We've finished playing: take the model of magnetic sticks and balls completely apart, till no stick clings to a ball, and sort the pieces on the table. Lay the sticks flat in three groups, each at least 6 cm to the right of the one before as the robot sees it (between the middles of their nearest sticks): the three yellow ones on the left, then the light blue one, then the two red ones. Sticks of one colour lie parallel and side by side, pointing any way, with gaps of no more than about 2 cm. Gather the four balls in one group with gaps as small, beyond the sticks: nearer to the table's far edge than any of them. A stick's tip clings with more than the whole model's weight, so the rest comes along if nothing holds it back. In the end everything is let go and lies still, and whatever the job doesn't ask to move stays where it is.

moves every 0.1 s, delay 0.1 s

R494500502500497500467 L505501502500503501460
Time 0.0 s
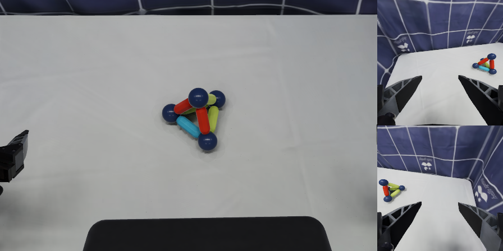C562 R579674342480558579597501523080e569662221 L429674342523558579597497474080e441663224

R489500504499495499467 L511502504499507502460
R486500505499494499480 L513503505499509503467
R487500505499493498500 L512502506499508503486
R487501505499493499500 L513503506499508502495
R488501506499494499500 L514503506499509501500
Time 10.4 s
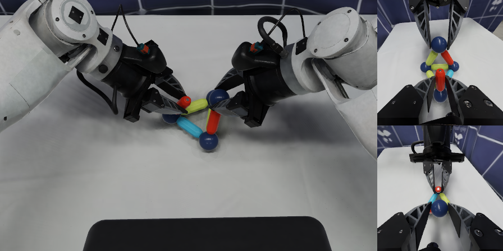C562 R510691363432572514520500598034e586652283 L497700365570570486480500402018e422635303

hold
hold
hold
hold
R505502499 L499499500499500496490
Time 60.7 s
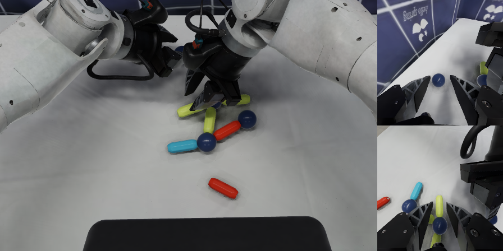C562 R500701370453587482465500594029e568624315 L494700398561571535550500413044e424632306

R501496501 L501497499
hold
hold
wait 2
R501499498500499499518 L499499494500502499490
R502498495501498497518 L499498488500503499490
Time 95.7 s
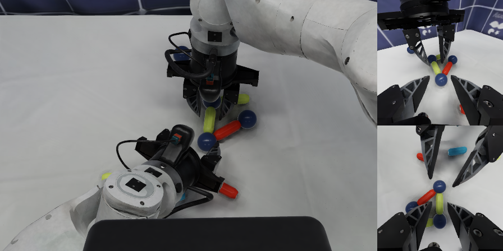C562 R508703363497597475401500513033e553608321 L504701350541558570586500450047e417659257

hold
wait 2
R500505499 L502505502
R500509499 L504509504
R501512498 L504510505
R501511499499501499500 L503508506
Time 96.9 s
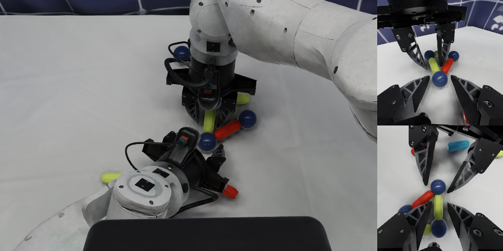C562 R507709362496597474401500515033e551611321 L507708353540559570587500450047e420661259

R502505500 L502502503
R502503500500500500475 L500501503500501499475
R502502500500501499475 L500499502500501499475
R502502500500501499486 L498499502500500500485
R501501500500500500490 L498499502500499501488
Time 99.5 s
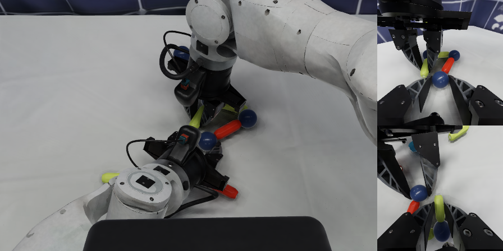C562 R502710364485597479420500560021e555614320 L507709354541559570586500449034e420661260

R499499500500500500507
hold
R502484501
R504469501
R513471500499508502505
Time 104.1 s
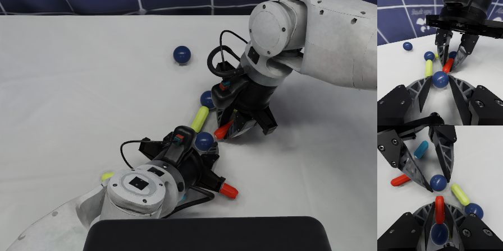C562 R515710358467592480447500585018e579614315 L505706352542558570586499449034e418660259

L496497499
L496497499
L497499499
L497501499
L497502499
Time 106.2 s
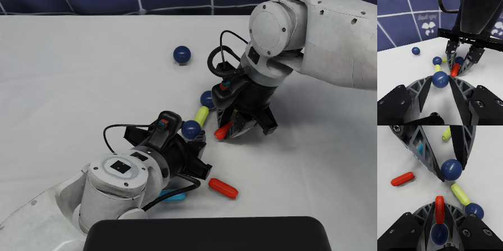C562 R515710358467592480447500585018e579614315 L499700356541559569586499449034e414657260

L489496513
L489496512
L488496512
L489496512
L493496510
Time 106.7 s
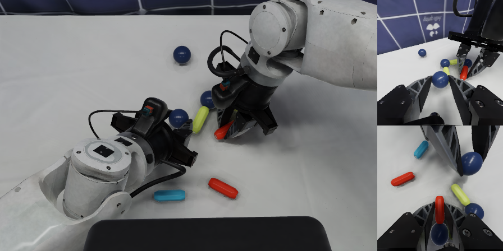C562 R515710358467592480447500585018e579614315 L494699361541559569586499449034e412655262

L495496511
L496497513
L494497516
L495497516e505502505
L496497516e505503505
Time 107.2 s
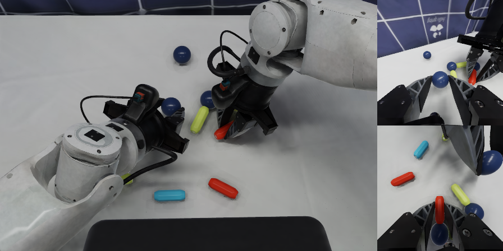C562 R515710358467592480447500585018e579614315 L491698366541559569586500449034e412655264

L496497516
L495497516
L498496512
L501497512
L503498514
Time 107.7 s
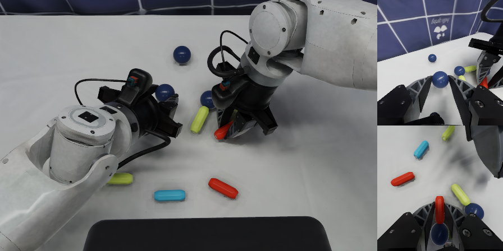C562 R515710358467592480447500585018e579614315 L489698373541559569586500449034e413655268

L503499516
L504499516
L504498516
L504498516
L503498516
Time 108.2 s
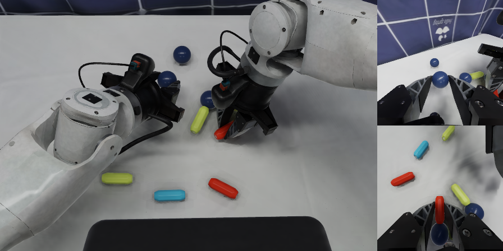C562 R515710358467592480447500585018e579614315 L490698381541559569586499449034e417655273

L503499510
L506500508
L511501508
L514501510
L514501511
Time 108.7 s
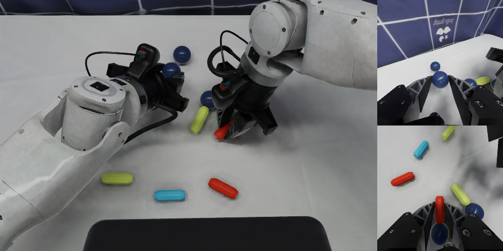C562 R515710358467592480447500585018e579614315 L492699385541559569586500450034e420656277

L514501510
L513500510e515504507
L513501510
L508500507
L505504505
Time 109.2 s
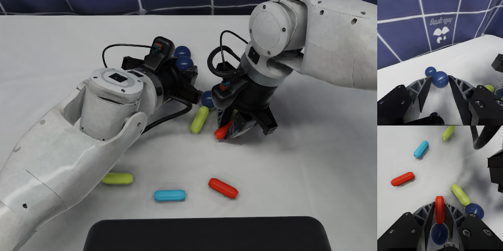C562 R515710358467592480447500585018e579614315 L497701389541559569586499450034e426657280

L504509503
L505513502
L505513502
L505511502
L503509502
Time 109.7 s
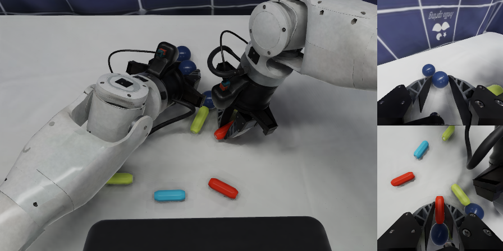C562 R515710358467592480447500585018e579614315 L498707390541559569586499450034e428658281

L502508501
R500500500500500500514 L502504501501500500514
R500500500500500500511 L503501500501500500509
R500499500500500500508 L502500500500500500506
L502499500
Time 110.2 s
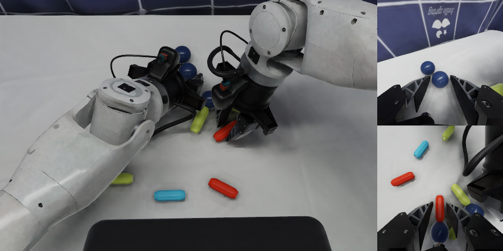C562 R515710358467592480447500585028e579614315 L499710390541559570586500450044e428658281

R501494501 L501493498
R502489501 L500487496
R501488502 L498487496
R501488502 L497489496
R501487502 L497487495
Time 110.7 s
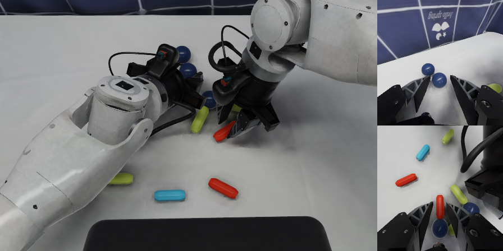C562 R515705358468592479447500585028e580612315 L498705388541559570586500450044e427658280

R502486502 L497485495
R502486502 L497485494
R501489502 L498489496
R500494502 L499494498
L500498499
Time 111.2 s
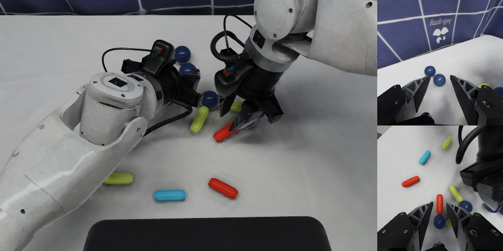C562 R516701359467592480447500585028e582609315 L497700387541559570586500450044e425658279

hold
hold
hold
R506499502500500499519 L501498495500500500490
R511498505501500498519 L501497491500499500490
R514498508502501498510 L502497488500499500494
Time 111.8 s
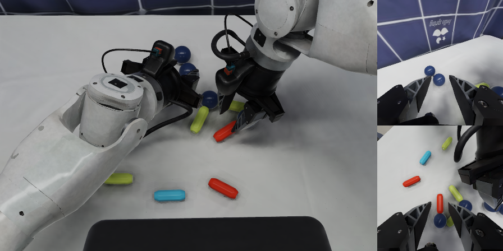C562 R518700359469593480447500585046e582609315 L497699384540559570587500451034e424658277

R515498508502501498500 L503497488
R516498508501501497500 L503497488
R516498508501501497500 L502497488500499500500
R512498507 L501497490
R504500509502500498500 L502498489499499500500
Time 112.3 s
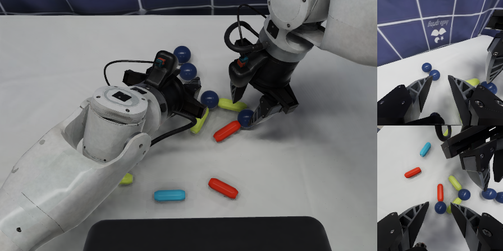C562 R523699362471594482448500586046e582607315 L498698379539559571587500451034e424659273

R497502512502500497500 L502499489
R492503513502500497500 L504500487500499500500
R491503512501500497500 L504500486
R491504512501501497500 L504500485499499500500
R491504511 L504500486
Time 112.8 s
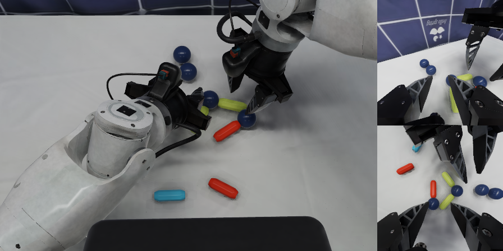C562 R521699369475596485449500586046e577608317 L499698373537560571589500454034e424661269

R491504510501500498500 L504499487500499499500
R494503506 L503500492
R493504503501500498500 L503501494
R493504502 L502501494500499500500
R490504502 L503502492
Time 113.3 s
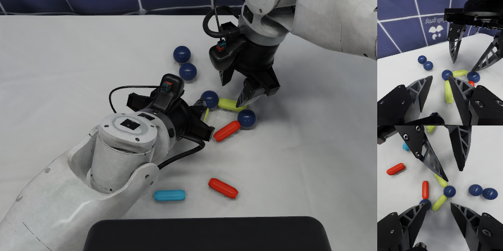C562 R517700372478597487450500587046e571609319 L500698368536560571589500455034e424662266

R491504502501500499500 L504502492
R492504502 L503502493
R493503502501500498500 L503501494
R494503502 L502502495500499500500
R493503502 L502502495
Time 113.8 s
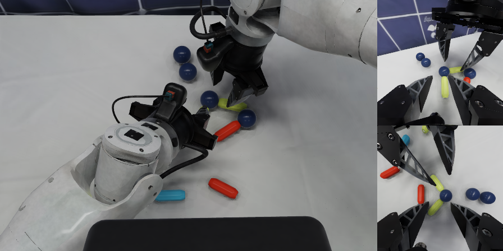C562 R513701373479597488450500587046e568609319 L501700366535560572590500456034e424662264

R495503502 L503501495e497499501
R495503501 L503500496e497498502
R495503501500500499500 L501499497
R495503501 L501499497
R495503500501500499500 L501501496
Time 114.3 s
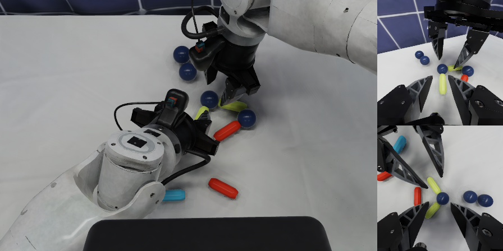C562 R511701373480597489450500587046e565610320 L501700364535560572590500456034e423662263

R495503500 L501502496500499500500
R495503500 L501501496
R495503502500500499500 L503500496
R495503502 L503500496
R495502501500500498500 L503500496
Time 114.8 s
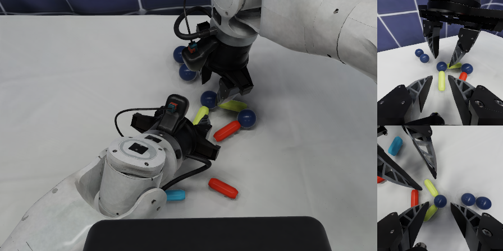C562 R508702374481598489451500587046e562611320 L502701362534561572590500457034e423662262

R498502500 L502500497
R499502500e501505499
Re503505499
R501503499
hold
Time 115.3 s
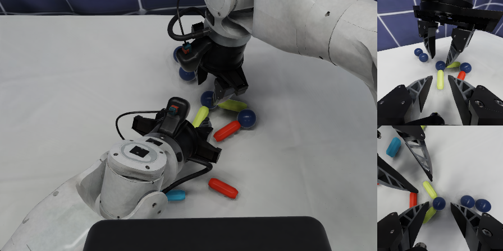C562 R508703374482598489451501587046e561611320 L502701361534560572590500457034e423662261

hold
hold
hold
hold
hold
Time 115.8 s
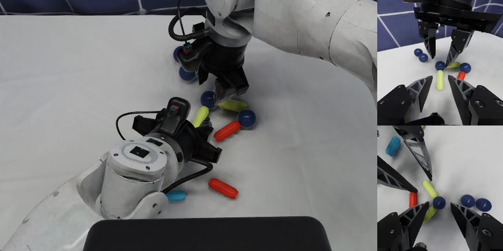C562 R508703374482598489451500587046e561612320 L502701361535560572590500457034e424662261

hold
R499504499 L501505503
R499508499 L503511505
R498510499 L503513507
R498510499 L503511507
R498509499 L502510506
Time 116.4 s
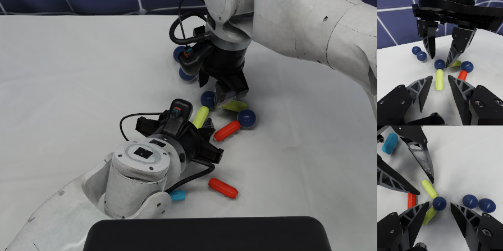C562 R508706374482598489451501587046e560613320 L503705363535560572590499457034e425663262

R498508499 L502509505
R498507499 L502509505
R498506499 L502507505
R498506500 L501507505
R498505500 L501505504
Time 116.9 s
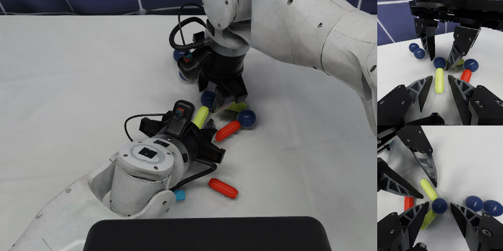C562 R508709374482598489451501587046e559615320 L504710365535560572590499457034e426663264

R498503499501499500475 L500503503500500501474
R498501499501499501475 L501501502500500501474
R499500499500500500486 L500500502500500500486
R499500499500500500488 L500500501500500500490
R498500499500500500488 L500500501500500500490
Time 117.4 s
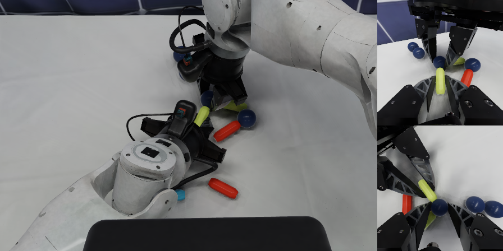C562 R508710374482598490451500587034e559616319 L504710365534560572590500457019e427663264

R498500500500499500488 L499500501500500500490
L498500499
L497500497
L497500495
L498500495
